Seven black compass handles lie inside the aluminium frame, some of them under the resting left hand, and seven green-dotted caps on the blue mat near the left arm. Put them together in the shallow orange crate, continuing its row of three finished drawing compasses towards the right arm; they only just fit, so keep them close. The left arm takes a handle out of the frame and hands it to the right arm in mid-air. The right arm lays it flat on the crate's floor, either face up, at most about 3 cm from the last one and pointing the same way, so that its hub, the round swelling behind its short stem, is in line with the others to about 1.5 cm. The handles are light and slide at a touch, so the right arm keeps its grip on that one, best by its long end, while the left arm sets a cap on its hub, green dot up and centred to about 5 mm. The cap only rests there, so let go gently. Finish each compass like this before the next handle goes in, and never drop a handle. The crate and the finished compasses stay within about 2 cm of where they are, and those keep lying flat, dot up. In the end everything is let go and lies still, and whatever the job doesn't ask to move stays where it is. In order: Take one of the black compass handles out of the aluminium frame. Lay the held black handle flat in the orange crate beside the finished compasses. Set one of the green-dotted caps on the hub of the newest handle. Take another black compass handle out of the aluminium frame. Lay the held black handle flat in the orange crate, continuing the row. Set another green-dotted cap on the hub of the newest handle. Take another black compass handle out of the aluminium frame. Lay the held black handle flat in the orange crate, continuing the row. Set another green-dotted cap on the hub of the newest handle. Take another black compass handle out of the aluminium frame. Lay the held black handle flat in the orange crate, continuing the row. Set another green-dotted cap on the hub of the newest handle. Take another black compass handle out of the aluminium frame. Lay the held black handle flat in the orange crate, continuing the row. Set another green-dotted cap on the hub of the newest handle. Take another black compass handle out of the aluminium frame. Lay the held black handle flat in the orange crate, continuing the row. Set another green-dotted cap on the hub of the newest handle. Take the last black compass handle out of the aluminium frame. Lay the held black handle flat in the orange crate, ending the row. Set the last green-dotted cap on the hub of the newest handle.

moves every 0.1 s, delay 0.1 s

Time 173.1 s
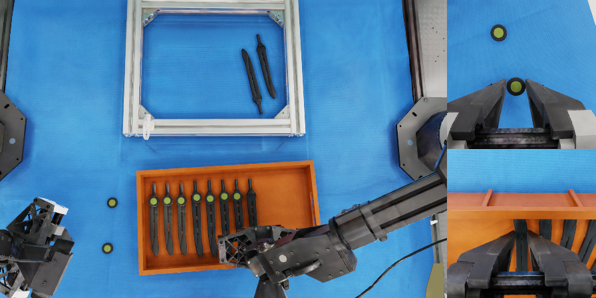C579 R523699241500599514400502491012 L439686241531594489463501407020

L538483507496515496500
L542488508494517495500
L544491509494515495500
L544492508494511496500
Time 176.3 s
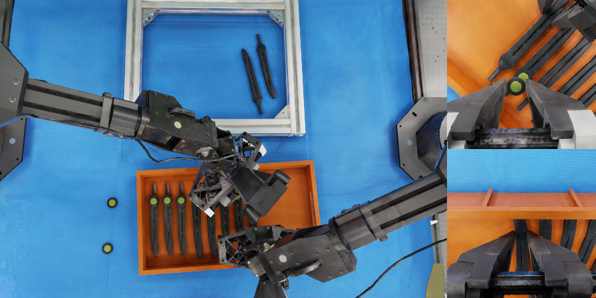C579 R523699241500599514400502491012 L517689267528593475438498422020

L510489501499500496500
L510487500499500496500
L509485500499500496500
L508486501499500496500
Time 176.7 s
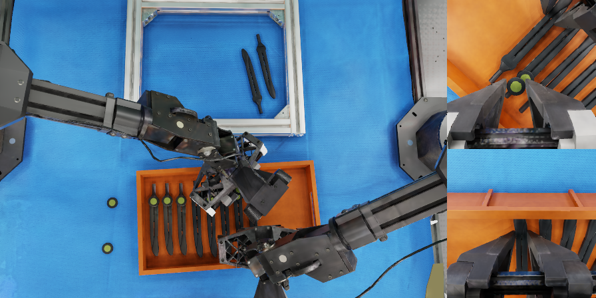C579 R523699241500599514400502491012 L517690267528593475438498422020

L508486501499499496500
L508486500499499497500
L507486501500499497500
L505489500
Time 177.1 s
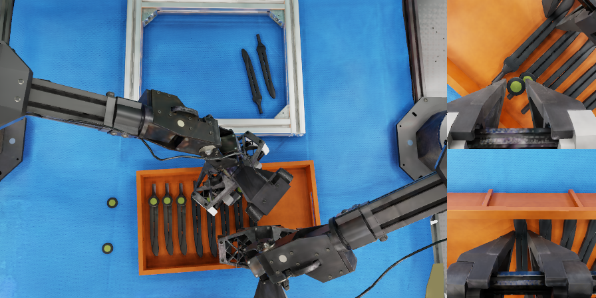C579 R523699241500599514400502491012 L518689267530592475438499422020

L503491500
L502492500
L502494500
L501497500
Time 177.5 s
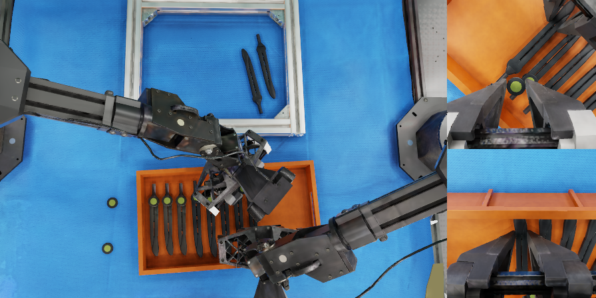C579 R523699241500599514400502491012 L519687267531592475438500422020

hold
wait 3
L505502495
L510505491
L510513490
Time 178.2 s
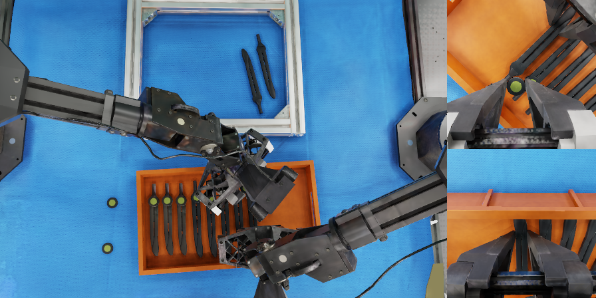C579 R523699241500599514400502491012 L521685267533591475439501421020

L506522489
L502523490
L499522493
L498519495
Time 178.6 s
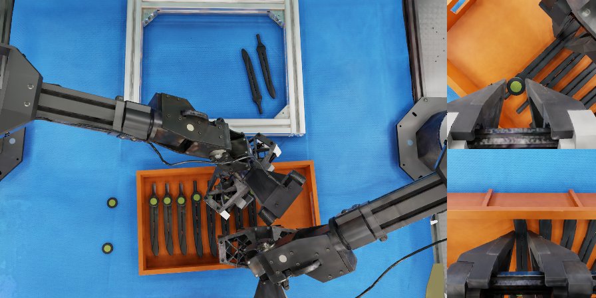C579 R523699241500599514400502491012 L524688266533591475439501421020

L497517495
L496515495
L496513495
L496513495
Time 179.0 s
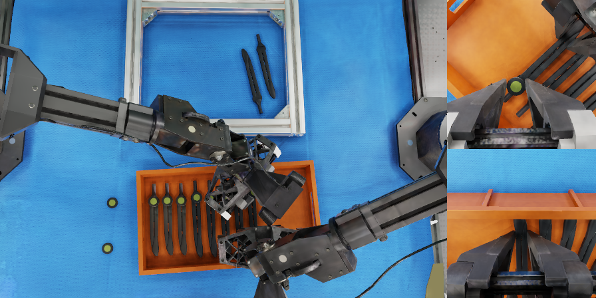C579 R523699241500599514400502491012 L524689266534591476440501420020

L496514495500502502500
L496509496
L497506497
L497505499
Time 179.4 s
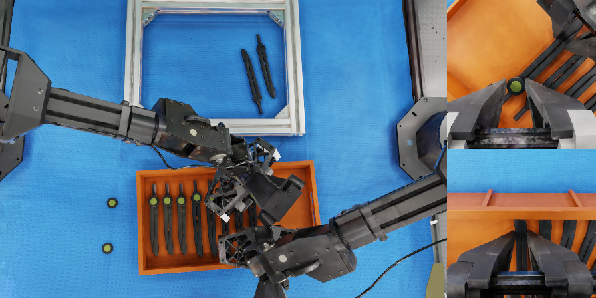C579 R523699241500599514400502491012 L524691265533591475438500421020

L498504500
L498503500500500501514
L499500501500500501509
hold
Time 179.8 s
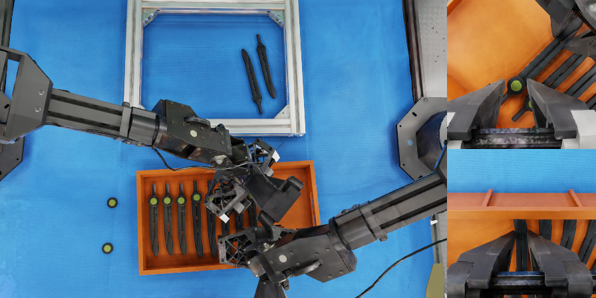C579 R523699241500599514400502491012 L523692265532591475438500421030

hold
L500492500
L501483500
R500500500500500500514 L502469505
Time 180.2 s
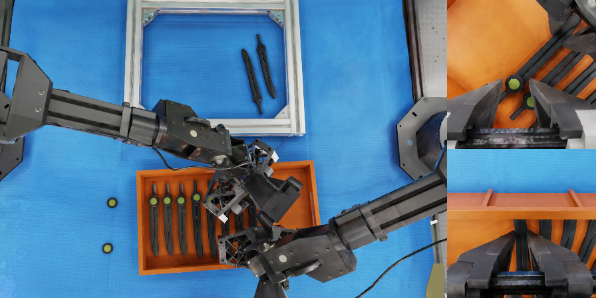C579 R523699241500599514400502491012 L522692265530592475438499422029

R500501500500500499510 L505455509500501498500
R500500500500500500506 L507456510500500497500
R500500500 L500500500500500500500
L500500500
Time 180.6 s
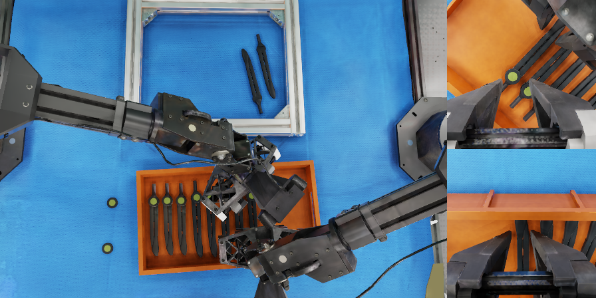C579 R524699241501599514400502491022 L522686265528593475436498423029

R500499501
R501498501 L500495500
R501498501 L502494500
R501498501 L502495500
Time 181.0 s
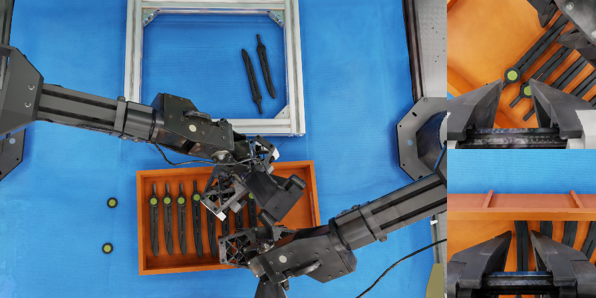C579 R524699241501599514400502491022 L521687265526593475436497423029

R501498501 L503494500
R500496501 L503487500
R498495501 L503482500
R497492501 L502475505500501499500
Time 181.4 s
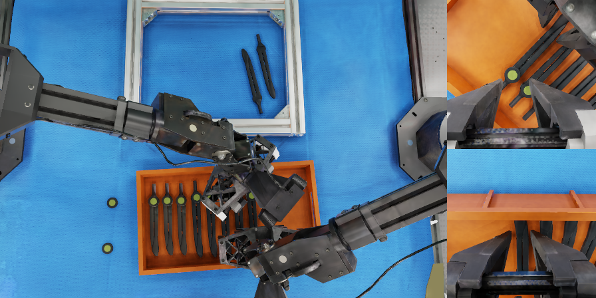C579 R524699241501599514400502491022 L521686265526593475437497423029

R495489501 L503469510
R495487501 L504476523503505501500
R495486501 L505484536506508503500
R495480501 L505493546509512506500
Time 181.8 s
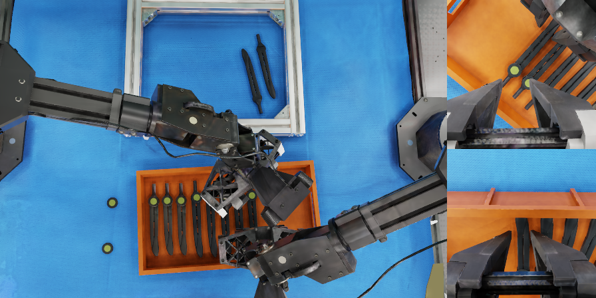C579 R524698241502599515400504491022 L522677269523594476432498427029

R494474500 L504501549511514509500
R495463505 L504504548513515510500
R496454512 L503505546513516510500
R502452517 L503504542512514508500
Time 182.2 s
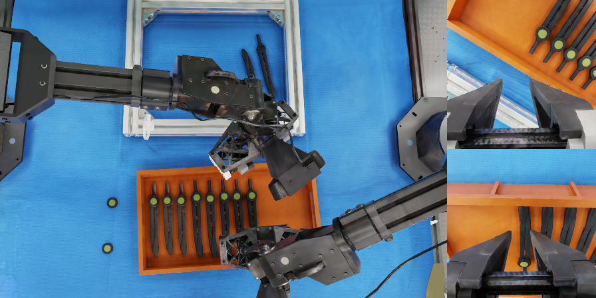C579 R525691242503599516401505490022 L524677283510599487419500441029

R507452520499502503500 L502504537510512507500
R513456522 L502503535510511506500
R510470516 L501504524506507504500
R517476514500502501517 L502503527508508504500
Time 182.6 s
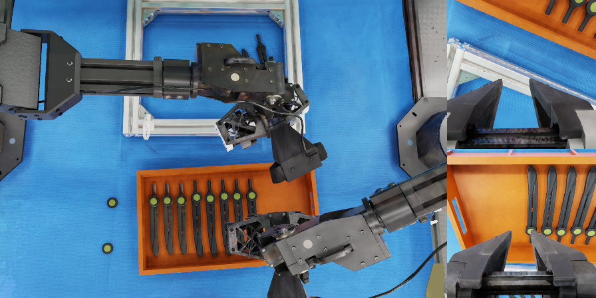C579 R528678248502599515400503492022 L524677293502600498412501453029

R527477513500502501517 L502504534510511504500
R523480511500502501510 L501505530509509504500
R522486506 L501507536510509504500
R524493503501501501500 L502509538511511504500
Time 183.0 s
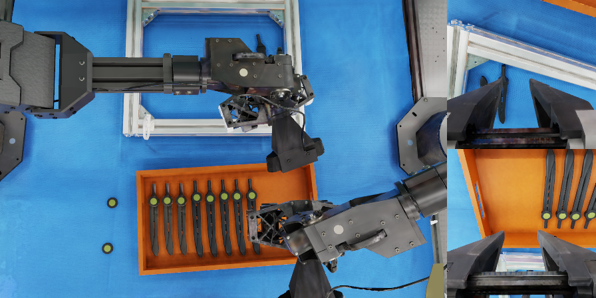C579 R535673251502599515400503494038 L525678301499600509406502465029

R518494501 L501510531508508503500
R511495500 L501512528505504502500
R506495501 L501513526504502502500
R504495502 L500514525503502502500
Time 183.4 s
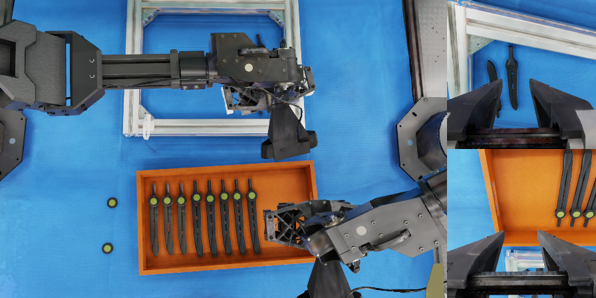C579 R540673251502599516400503494038 L526680309497599516404502473029

R503495501 L500511522503502501500
R502496501 L500509517
R500496501 L499509513
R500496501 L499511510
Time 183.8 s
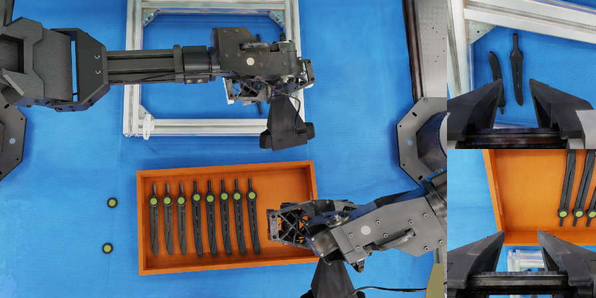C579 R541673251502599516400503494038 L526683314498598519403503475029

R500495501 L498512510
R500496501 L498513511
R500497501 L497512511
L497511510
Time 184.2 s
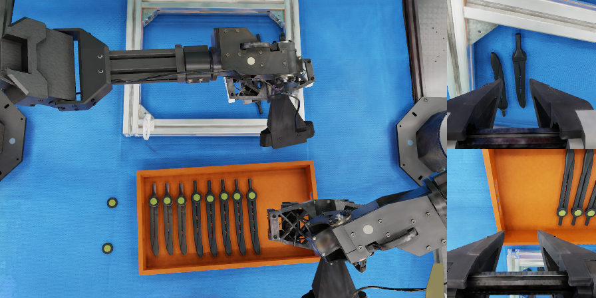C579 R541672251501599516400502494038 L527685315498598519403503475029

L496510508
L496510507
L495510507
L495508507
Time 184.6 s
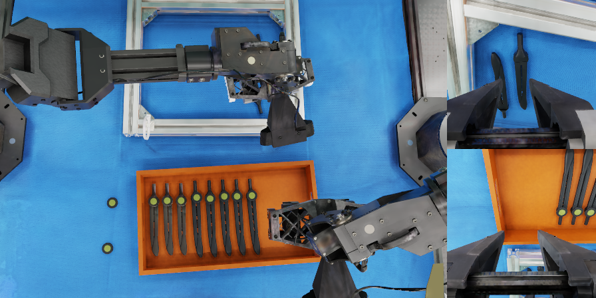C579 R541672251501599516400502494038 L527686315499598519403504475029

L495507507
L495506507
L495506506
L496506506
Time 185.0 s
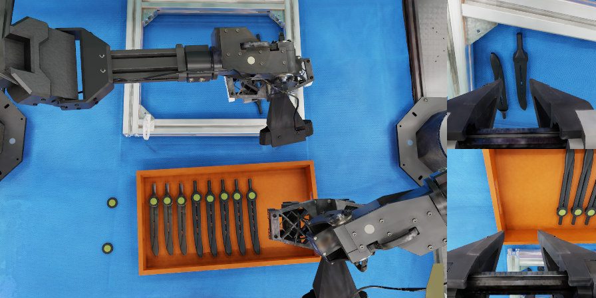C579 R541672251501599516400502494038 L527687316498598519403503475029

L498503503
L499502501
hold
hold
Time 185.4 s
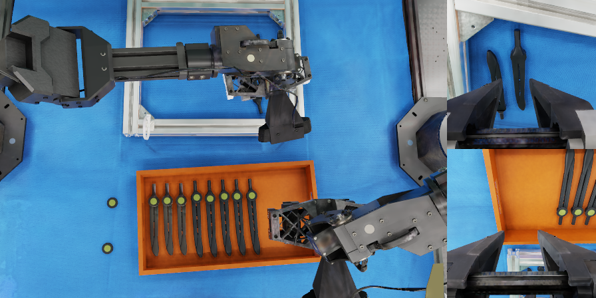C579 R541672251501599516400502494038 L526688317497598519403502475029

hold
L497507503500499501500
L495514507500498501500
L496519506
L499520505
L500516501
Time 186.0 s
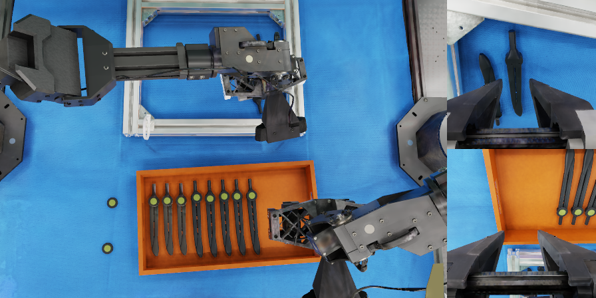C579 R541672251501599516400502494038 L525693319495598519403500474029

L500511500
L501506499
L501503500
L501502500
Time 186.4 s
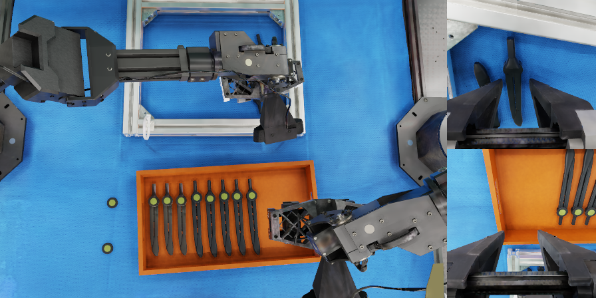C579 R541672251501599516400502494038 L525697319495598519403500474029

L501502499
hold
L501501499
hold
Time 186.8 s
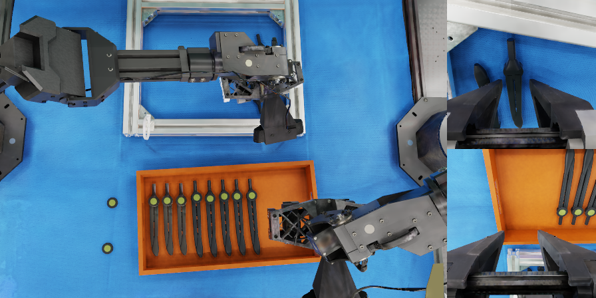C579 R541672251501599516400502494038 L525697319495598519403500474029

L500502499
L500501499500499500471
L500501500500499500472
L500501500500499500485
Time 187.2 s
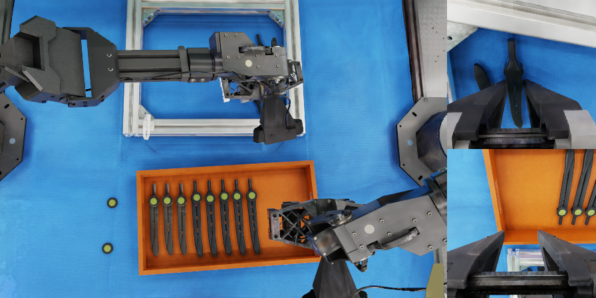C579 R541672251501599516400502494038 L525697319495598519403500474014

L500501499500499500489
L501501499500499500489
L500501500500500500489
L501493499
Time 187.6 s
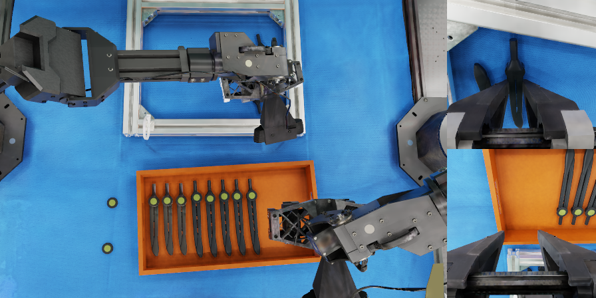C579 R541672251501599516400502494038 L525697319495598519404501474012

L501485500
L501471500
L503458500
L505449499
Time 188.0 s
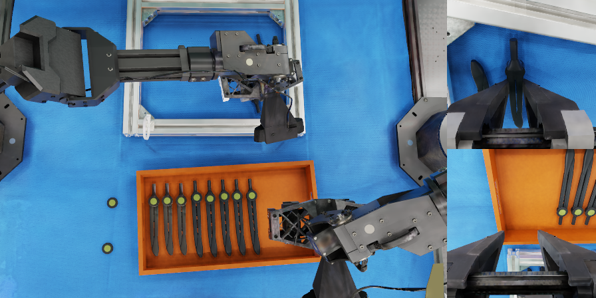C579 R541672251501599516400502494038 L524695319492598519404498473012

L505441500500501497490
L506436500500501496490
L505450500500501496490
L503463498500498495490
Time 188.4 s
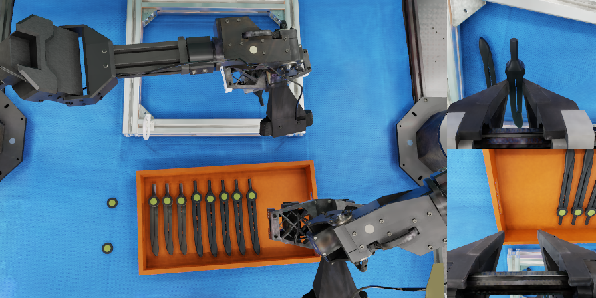C579 R541672251501599516400502494038 L524683319491598519404496473012

L501471495500495495490
L499474491501489496490
L497478488501484497490
L496481485501481497490
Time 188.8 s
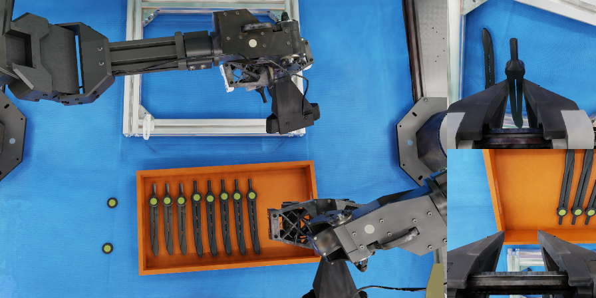C579 R541672251501599516400502494038 L523678318489598518409497459012

L496483482501480497490
L495483481500479497490
L496483481500479497490
L495482483501479497490
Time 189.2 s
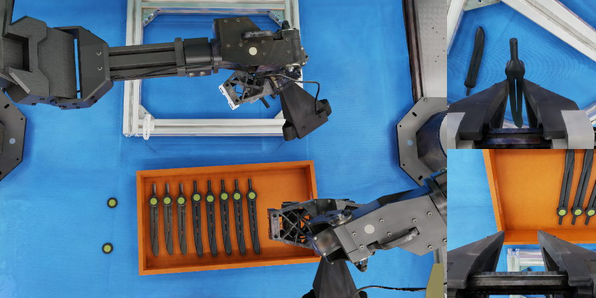C579 R541672251501599516400502494038 L521678314485598515424499435012

L495483482501480497490
L495483482500480497490
L495483481500480497490
L495484482500479498490
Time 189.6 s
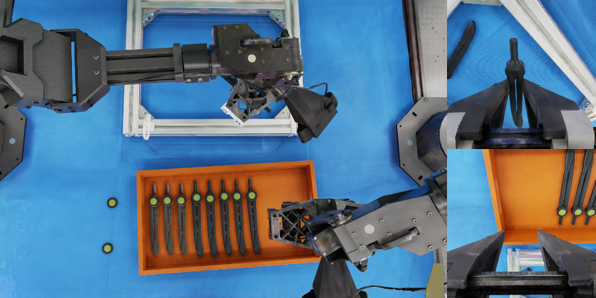C579 R541672251501599516400502494038 L519678310482598511445500416012

L495484482500479498490
L494484483500479497490
L495484483501480497490
L495484482500480497490
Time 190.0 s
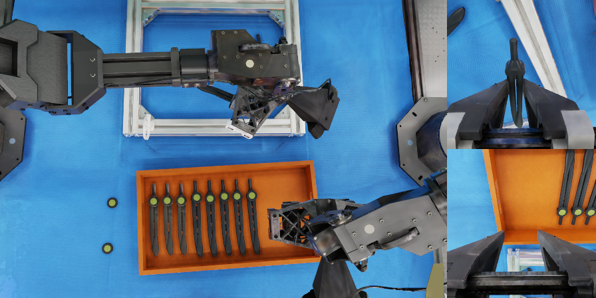C579 R541672251501599516400502494038 L516678307479597507469500405012

L495484482500479497490
L495484483500479497490
L496484482501479496490
L496485483501480497490
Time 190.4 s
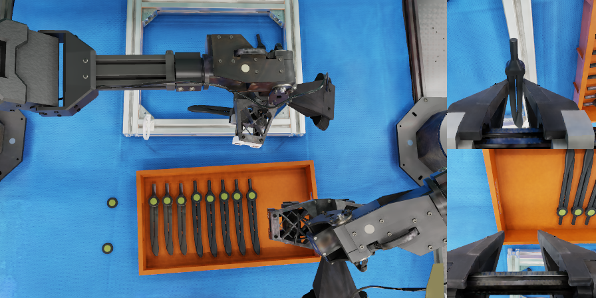C579 R541672251501599516400502494038 L514678302478597501497501400012

L495485482500480497490
L495486482500480497490
L495485483500479497490
L495486483500479497490
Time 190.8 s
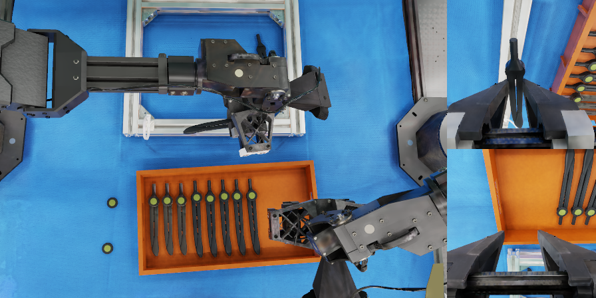C579 R541672251501599516400502494038 L511677297478597495529502404012

L495486483501479497490
L495487482501480497490
L495487482500480497490
L495487482500480497490
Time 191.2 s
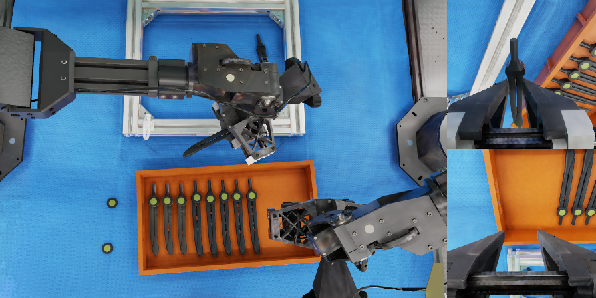C579 R541672251501599516400502494038 L508677293480598491552503415012

L494487483500479497490
R493499501500501500500 L494487483500479497490
R486499502 L494489483500479497490
R473499504 L495490483501479497490
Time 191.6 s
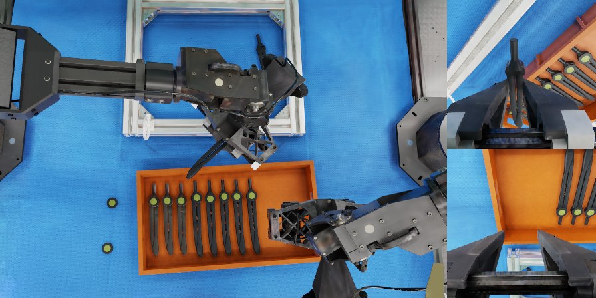C579 R540672251501599516400502494038 L505676288484598486574503433012

R464499507 L495489483501480497490
R458499508 L494489483500480498490
R457499508 L494489483500479498490
R457498508 L494490484500479498490
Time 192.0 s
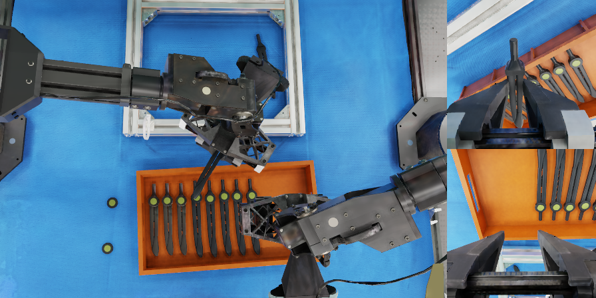C579 R527671254501599516400502495038 L502676283489598483592503460012

R457498508 L494490483500480497490
R457498508 L494490485500480497490
R459498508500500500500 L495491486501480498490
R472498506 L497491490501487498490
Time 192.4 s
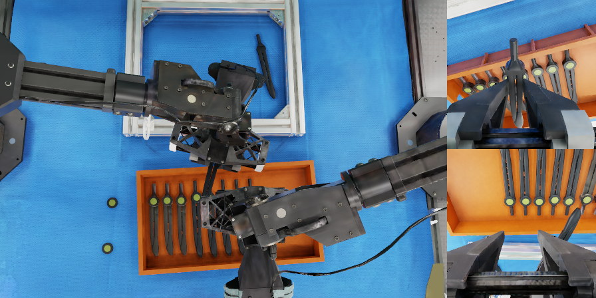C579 R513671256502599516400503495038 L500676278495598481599503488012

R477498505 L498492494500488498490
R477497503 L499492496500486498490
R482498502 L500491497500489498490
R487500503 L500492498500492498490
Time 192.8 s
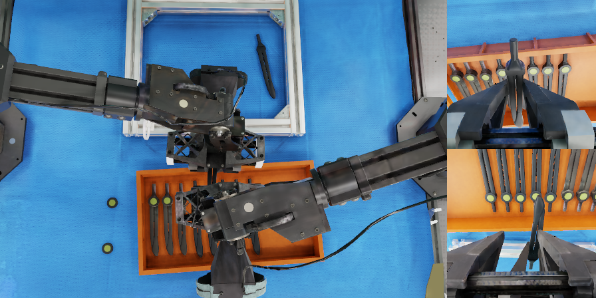C579 R506671257502599516400503495038 L500676277498598481600503505012

R489502503 L500492497500494498490
R492506501 L499492497500496498490
R495507502 L500491498
R497507501 L499492498
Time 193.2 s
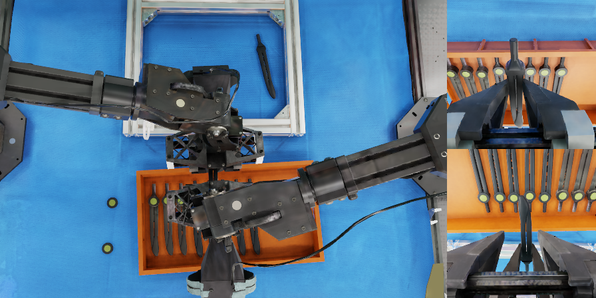C579 R504673257502599516400503495038 L500675277500598481599502511012

R498508501 L499493498
R499508502 L499493498
R499507502 L499492498
R499509502 L500495498
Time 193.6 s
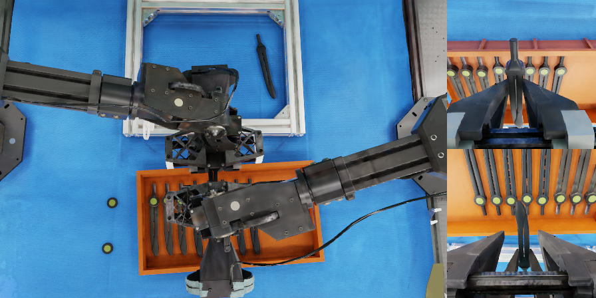C579 R504674257501599515400502495038 L499674277501598481599501511012

R500509502 L500497498
R500507502 L500498498
R500504502
R500502501
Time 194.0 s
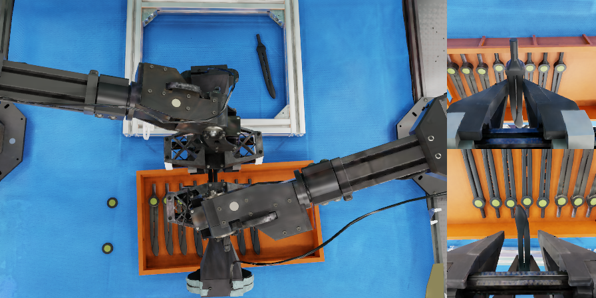C579 R504676257501599515400502495038 L499674276501598481599501510012

R500502501
R500502502
R500502501
R500502501
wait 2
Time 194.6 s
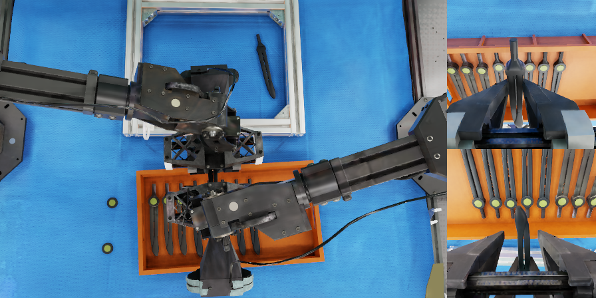C579 R504677258501599516400502495038 L499674276501598481599501510012

hold
R500500501500501500462
R500499501500501500462
R500500500500500500476
R501499499500500499489
